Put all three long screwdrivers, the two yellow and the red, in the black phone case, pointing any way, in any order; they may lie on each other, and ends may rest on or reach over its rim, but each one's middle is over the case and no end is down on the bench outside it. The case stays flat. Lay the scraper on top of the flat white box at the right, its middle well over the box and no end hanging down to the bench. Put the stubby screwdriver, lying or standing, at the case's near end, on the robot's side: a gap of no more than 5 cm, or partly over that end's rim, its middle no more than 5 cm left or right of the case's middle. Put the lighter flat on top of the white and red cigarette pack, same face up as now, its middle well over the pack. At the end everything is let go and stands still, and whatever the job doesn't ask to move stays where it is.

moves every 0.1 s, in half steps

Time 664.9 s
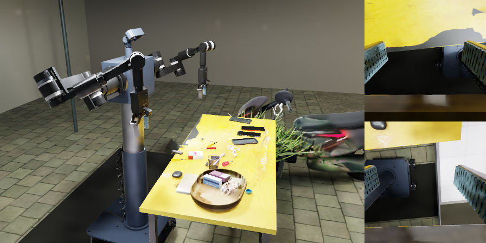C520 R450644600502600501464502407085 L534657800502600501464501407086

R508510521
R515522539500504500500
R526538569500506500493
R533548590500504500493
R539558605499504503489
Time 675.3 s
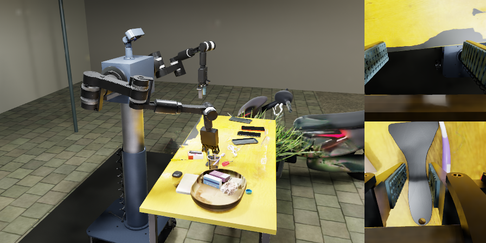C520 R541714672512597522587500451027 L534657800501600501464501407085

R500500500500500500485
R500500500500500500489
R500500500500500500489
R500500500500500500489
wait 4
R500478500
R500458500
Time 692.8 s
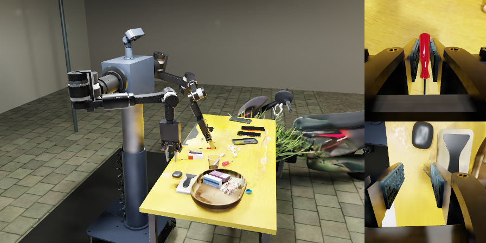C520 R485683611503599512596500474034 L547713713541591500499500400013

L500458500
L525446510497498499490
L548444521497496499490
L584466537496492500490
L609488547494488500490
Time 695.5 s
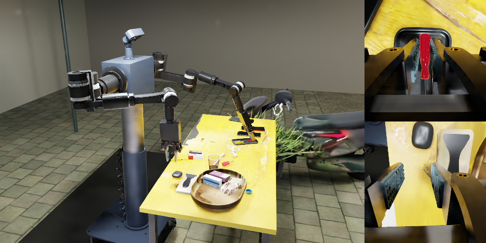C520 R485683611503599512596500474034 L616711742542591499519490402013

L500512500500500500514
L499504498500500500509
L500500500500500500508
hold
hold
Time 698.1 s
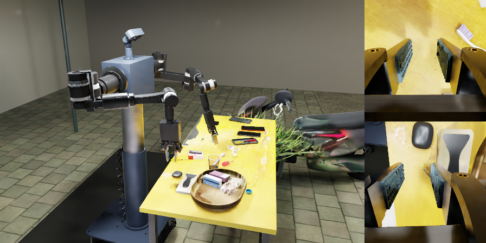C520 R485683611503599512596500474034 L547703706527596491517487402032

L384496438496504508500
L384496438496504508506
L384498438498504505505
L382498439498504505506
L382498439496504508500
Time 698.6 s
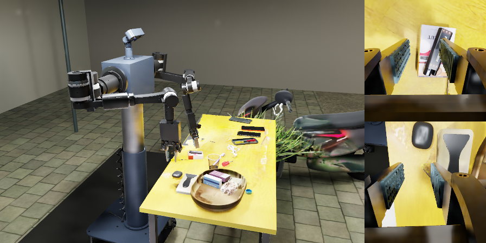C520 R485683611503599512596500474034 L517702690521597488515484402038

L384498440496504508505
L384496440496504508500
L393496446498504507505
L403498451498504505500
L429500462
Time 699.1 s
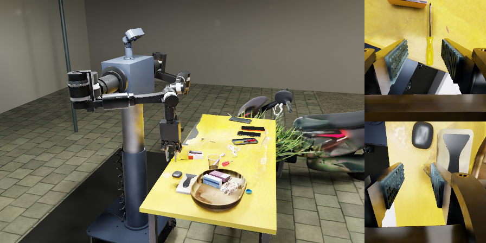C520 R485683611503599512596500474034 L490701676515598485514483402043

L450500474499502503500
L476498487
L493498498
L500500500
hold
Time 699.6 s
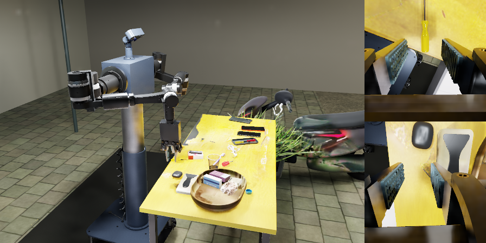C520 R485683611503599512596500474034 L486701674514598485514483402043

L503520497501500502491
L504540494501500502491
L504548492500498500488
L504550492
L502538493
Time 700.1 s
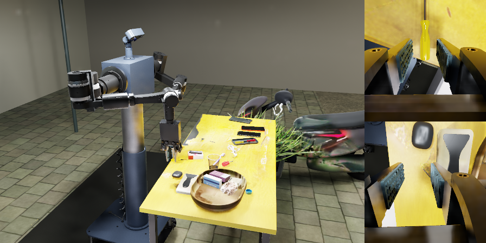C520 R485683611503599512596500474034 L487711672514598485514483403030

L502524495
L501510497500500500470
L500504500500500500470
L500502500500500500481
L500500500500500500488
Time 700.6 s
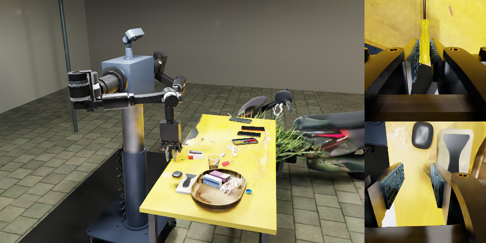C520 R485683611503599512596500474034 L487713672514598485514483403013

L500500500500500500488
L500500500500500500488
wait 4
L500478500
L501454502
L528444519
L556442535501500502490
L588458555503498501490
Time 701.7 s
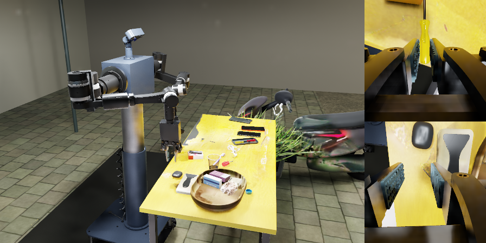C520 R485683611503599512596500474034 L494702677513598485514483402013

L608474569504498500490
L616480577504496500490
L616480577
L616484577504498500490
L616488577
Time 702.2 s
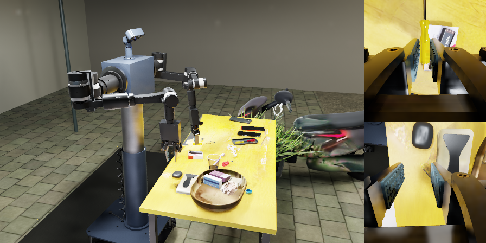C520 R485683611503599512596500474034 L523697696512599489515487402013

L613492576504496500490
L614496577504496500490
L614502577504496500490
L616506577
L613510576503496501490
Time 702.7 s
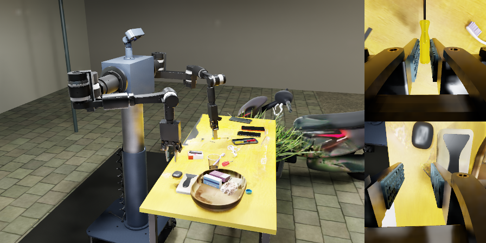C520 R485683611503599512596500474034 L553697716512599493516491402013

L614512577504496500490
L611514576504496500490
L611514574504496500490
L602518569
L591520562
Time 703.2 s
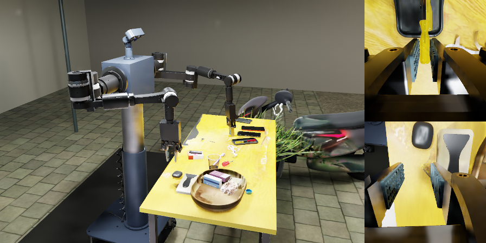C520 R485683611503599512596500474034 L581701736512599497518495402013

L565518544501498502490
L543516529
L519510510
L505504502
hold
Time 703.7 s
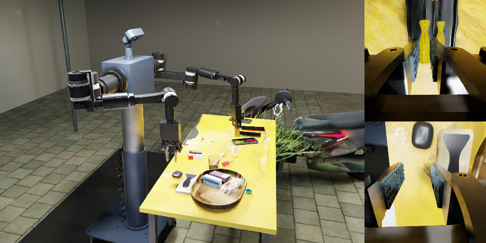C520 R485683611503599512596500474034 L589704741511599497519495402013

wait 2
L497520499502496499490
L494540496501494497490
L494542496
L497534499
L501518502500500500514
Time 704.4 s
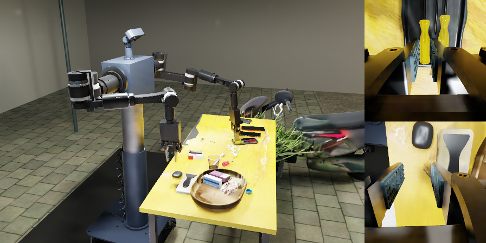C520 R485683611503599512596500474034 L588712740512599498521495402013

L500506500501500502509
L500500500500500500508
hold
hold
hold
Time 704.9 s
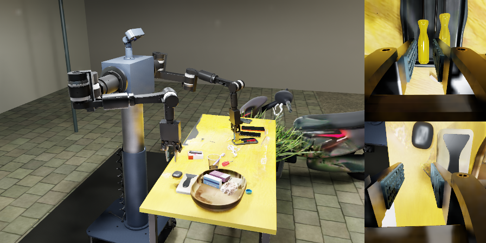C520 R485683611503599512596500474034 L588712740512599498521495402020

hold
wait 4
L499476498
L499454498
L485454459493494498500
L466464421486488497500
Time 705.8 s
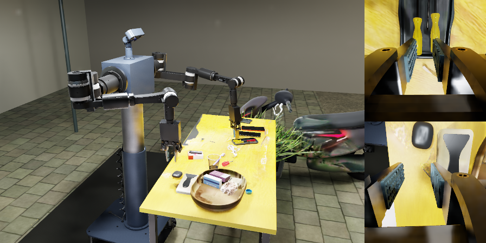C520 R485683611503599512596500474034 L586705735513599495525492404020

L451480390482488496508
L445492380479486495508
L443496374477486496511
L443496374478486498506
L442496372478486498508
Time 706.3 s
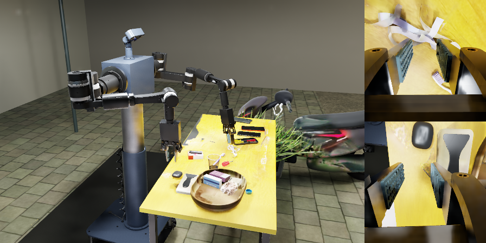C520 R485683611503599512596500474034 L573702703519596478539472412031

L440496371478486498506
L440496373478486498509
L440496373478486498507
L446496383480488499508
L449496391481490501505
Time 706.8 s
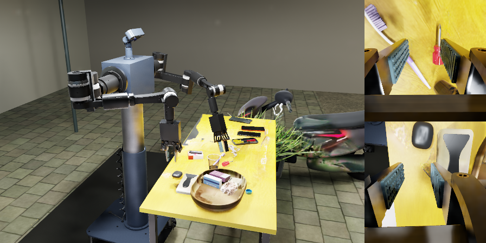C520 R485683611503599512596500474034 L558701671524589462549455426041

L462498420485492499505
L472500446489496500500
L487500475
L495500493
hold
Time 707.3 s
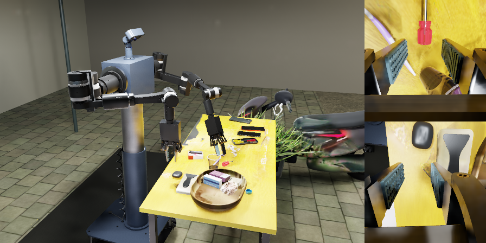C520 R485683611503599512596500474034 L554701661526587457552450430044

hold
L504520488
L507540478502498499500
L506544476502498499493
L504540477500498500493
L505528483500498500486
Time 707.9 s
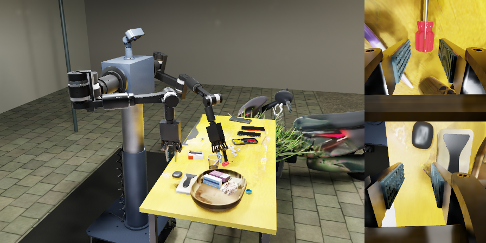C520 R485683611503599512596500474034 L556710657527587458553450431035

L500518487500500500493
L500508494500500500467
L499502498500500500472
L500500500500500500476
L500500500500500500476
L500500500500500500476
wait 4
L500478500
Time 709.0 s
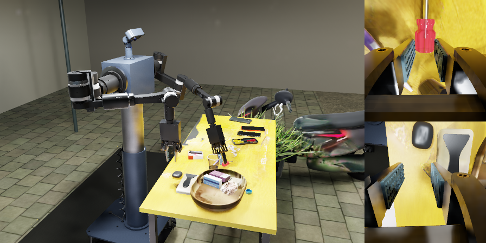C520 R485683611503599512596500474034 L556711656527587458553451431024

L501454502
L507448536506500504490
L512452572512500508490
L521470609516498513490
L522490628518500515490
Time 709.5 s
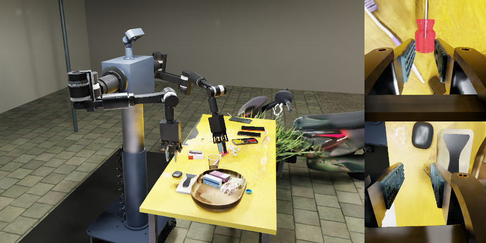C520 R485683611503599512596500474034 L558701672520592466556461427024

L523498638521498516490
L521496637521498516490
L521496637521498516490
L521496637521498518490
L520496635521498518490
